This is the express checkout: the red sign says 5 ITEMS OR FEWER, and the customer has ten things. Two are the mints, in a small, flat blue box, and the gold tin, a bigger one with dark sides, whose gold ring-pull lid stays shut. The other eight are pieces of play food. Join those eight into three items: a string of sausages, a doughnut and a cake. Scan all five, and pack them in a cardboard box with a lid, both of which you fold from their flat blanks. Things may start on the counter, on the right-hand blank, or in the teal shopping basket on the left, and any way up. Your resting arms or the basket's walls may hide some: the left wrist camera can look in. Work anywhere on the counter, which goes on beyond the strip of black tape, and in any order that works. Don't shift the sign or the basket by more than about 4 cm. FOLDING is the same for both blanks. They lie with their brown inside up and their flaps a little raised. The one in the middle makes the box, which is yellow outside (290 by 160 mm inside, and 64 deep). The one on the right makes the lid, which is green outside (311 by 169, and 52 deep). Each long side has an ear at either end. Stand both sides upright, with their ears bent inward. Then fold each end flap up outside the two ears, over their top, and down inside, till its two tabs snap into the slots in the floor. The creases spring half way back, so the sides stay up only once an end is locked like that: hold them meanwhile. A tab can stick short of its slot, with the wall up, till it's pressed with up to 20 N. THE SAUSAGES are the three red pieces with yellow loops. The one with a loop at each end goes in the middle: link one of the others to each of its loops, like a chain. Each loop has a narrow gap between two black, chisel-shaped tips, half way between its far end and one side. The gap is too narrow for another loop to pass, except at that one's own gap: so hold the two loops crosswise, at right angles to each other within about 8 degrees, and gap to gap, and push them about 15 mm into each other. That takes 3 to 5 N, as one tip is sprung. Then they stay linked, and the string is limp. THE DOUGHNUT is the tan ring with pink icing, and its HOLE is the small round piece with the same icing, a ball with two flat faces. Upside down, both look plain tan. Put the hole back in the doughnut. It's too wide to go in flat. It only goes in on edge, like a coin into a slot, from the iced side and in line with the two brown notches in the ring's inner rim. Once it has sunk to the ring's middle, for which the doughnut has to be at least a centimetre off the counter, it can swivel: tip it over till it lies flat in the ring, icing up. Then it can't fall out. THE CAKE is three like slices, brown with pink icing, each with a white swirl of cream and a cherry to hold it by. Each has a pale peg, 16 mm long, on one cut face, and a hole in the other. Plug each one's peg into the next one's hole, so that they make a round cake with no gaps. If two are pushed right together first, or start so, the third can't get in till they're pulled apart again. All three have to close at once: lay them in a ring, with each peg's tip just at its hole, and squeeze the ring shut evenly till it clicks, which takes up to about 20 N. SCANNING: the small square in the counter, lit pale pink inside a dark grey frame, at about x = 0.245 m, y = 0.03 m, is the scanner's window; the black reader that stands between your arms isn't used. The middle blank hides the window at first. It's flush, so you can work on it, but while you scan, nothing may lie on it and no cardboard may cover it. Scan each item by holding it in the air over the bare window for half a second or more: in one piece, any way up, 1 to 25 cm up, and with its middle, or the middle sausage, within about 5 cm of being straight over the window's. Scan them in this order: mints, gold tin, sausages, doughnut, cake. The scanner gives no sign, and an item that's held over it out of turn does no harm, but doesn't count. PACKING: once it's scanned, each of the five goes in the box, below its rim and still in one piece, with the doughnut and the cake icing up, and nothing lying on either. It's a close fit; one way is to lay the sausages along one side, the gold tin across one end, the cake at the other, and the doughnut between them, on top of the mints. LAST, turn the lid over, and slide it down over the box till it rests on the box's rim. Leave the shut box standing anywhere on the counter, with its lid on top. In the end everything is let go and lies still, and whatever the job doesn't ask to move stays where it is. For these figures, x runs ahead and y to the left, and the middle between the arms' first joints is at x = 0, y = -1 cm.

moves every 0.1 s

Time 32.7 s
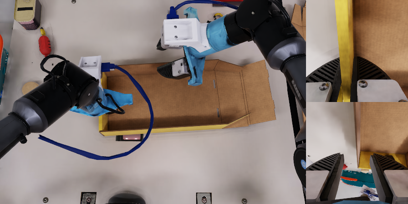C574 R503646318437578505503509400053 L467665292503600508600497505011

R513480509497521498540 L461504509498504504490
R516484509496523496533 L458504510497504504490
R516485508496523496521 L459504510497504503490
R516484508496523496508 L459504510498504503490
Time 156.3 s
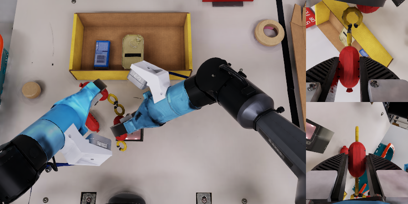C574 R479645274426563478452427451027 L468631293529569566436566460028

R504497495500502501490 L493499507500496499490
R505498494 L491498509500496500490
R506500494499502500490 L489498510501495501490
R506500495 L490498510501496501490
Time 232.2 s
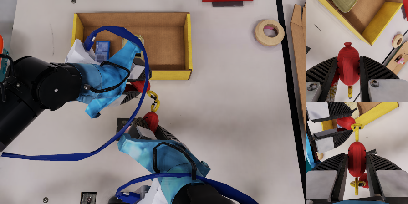C574 R495624275472575560583550476027 L493631300550581531556443560028

L497503504
L497503504
L498503504
L498503503
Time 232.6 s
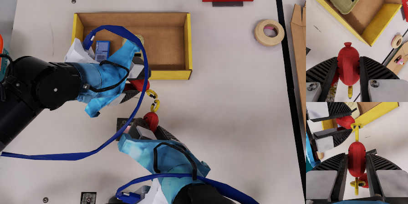C574 R495623275472575560583551476027 L493631301550581532556442560028

L499503502
L499503501
L499504501
L499503501
L499503501
L499504501
L499504501
L499504500
L500503500
L499504500
L499504500
L500504500
R499502501500501499490 L500502499
R499503502 L500500498501501500490
R499503503 L500500497
R499503503 L500500497
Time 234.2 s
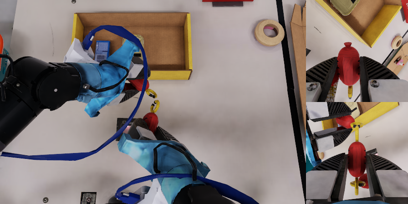C574 R495623274472575560582551475027 L493632301549581532555442560028

R499503503 L500498498
R499503503 L500497498
R499503503 L500497498
R499503503 L500497498
R499503503 L500497498
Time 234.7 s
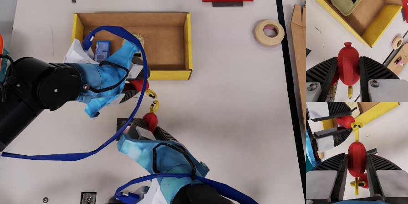C574 R495624274472575560583551475027 L492632301549581532556442560028

R500502503 L500497499
R500501503500501498490 L500498498
R500500502 L500498498
R500499502 L500499498
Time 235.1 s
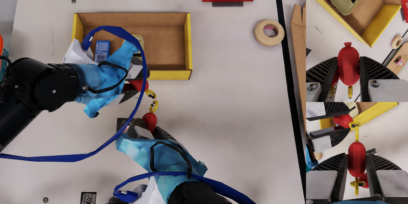C574 R495625275473576560583549475027 L492631300549581533556442559028

R500498503 L501498498
R501498503 L501499498
R501498503 L501499497
R500498502 L501498497
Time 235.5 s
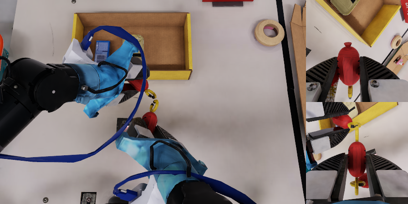C574 R495626275474576560583549474027 L492631300549580533556442559028

R500498502 L501498497
R500498502 L501499497
R500497502 L502500498
R500497502 L502500498
R499497501 L501500498
R499497501 L501500498
R499497501 L501500498
R499497501 L501500498
R499497501 L501500498
R500497501 L501500498
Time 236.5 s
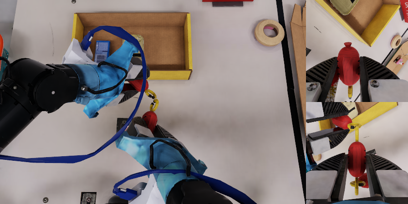C574 R495626276474576560583549474027 L492631300550580533556441559028

R500498501 L501500498
R500498501
R500498501
R500498501
R500498501
hold
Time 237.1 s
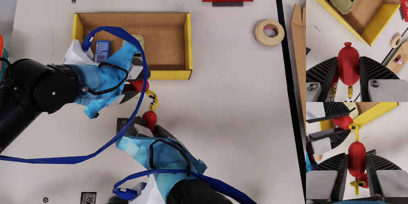C574 R495625276474576560583549475027 L493631300550580533556441559028

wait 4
L500500499500501500490
R500499501501501499490
R500500502 L500500499
L501500499
hold
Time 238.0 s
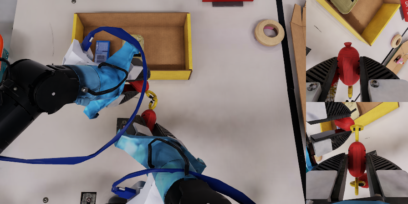C574 R494625276474575561584549475027 L493631300550580533556441559028

L501500499
hold
hold
hold
hold
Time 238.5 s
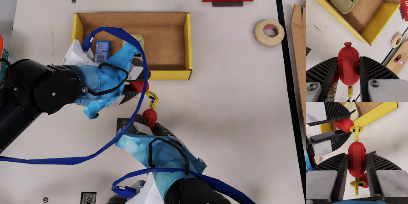C574 R495625277475575561583549474027 L493631300550580533556441558028

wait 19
L500499499
R499500500 L500499499500501499490
hold
R499500500 L500499499
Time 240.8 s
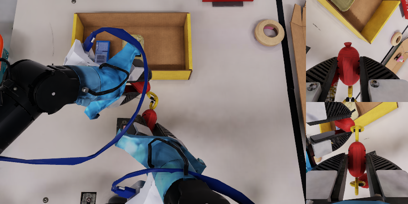C574 R495625276475575561584548474027 L493630299551580532557441558028

R500500501
L498500500
L498499500
R499500500 L498499500
L498499500
R499500501
R499500501500500500490
R499501501 L499499500
R499501501499500499490 L499499499
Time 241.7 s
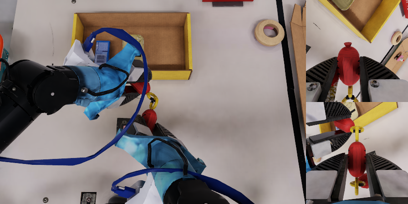C574 R495625277475575561584548474027 L493630299551580532557441558028

R499501502 L500499498
R500501502 L500498497500500499490
R500503502499501499490 L501498496
R501503502 L502498494499501500490
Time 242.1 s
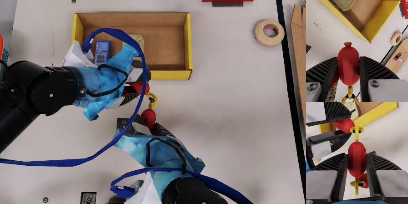C574 R494625277476576561584548475027 L493630298551580532556441558028

R502504502 L503497493
R503505502 L504496492498502499490
R503505502 L504496492
R504505502499502499490 L504497493
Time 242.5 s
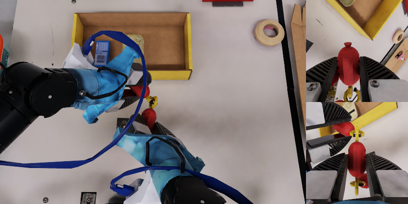C574 R494626277477576561584547474027 L493630296551581530557442559028

R503505502 L504496494
R503505501 L504497496
R503504501 L503498498
R502502501 L502499501
R500501502 L501500504501500500490
R499500502500501500490 L500500506502500500490
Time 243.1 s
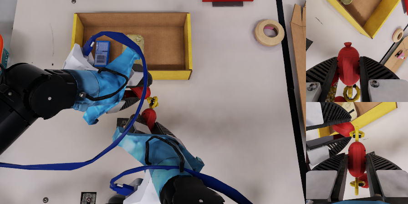C574 R494626277477576561584547473027 L493629296552580530557442558028

R498499502 L499500509503499500490
R499499501 L499500508503499500490
L500500507
L499501506
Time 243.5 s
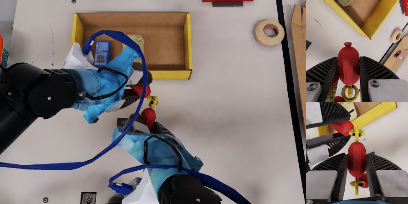C574 R494627277478576561584546473027 L494629297552580531556441558028

R500498501 L499502505
R499498501 L499502505
R499498501 L499501505
L499502505
L499502505
L499502505
L499502505
L499502504
L500502503
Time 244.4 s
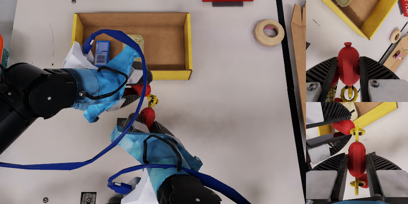C574 R494626278477576561584547473027 L494629297552579532556440557028

L500502502
L499502502
L499502502
L499502502
L500502502
L500502501
L500502501
L500502502
L499502502
L499502502
L500502501
L500502501
L500502501
L499502502
L499502502
L500502502
L500502501
L500502501
R500507499 L500509501
R500514500 L500516502
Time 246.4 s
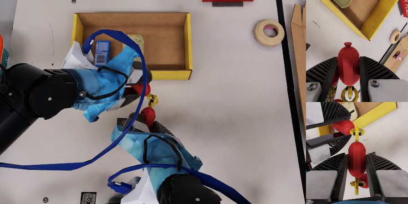C574 R494627278478576561584547472027 L493630297552579532556440557028

R500521500 L500522502
R499525499 L501524501
R498517499500498501534 L501518501
R497509499500498501534 L501511501
